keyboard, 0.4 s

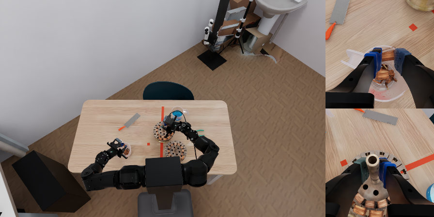R -27 1196 529, -73 58 36, 43 -1 90, 13. L -283 1241 408, 47 62 63, 80 0 -59, 18. Camera 1370, -2 88 48, 100 2 0

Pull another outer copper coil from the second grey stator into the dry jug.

R> x13 L> a11 f8 s3 q1 x18
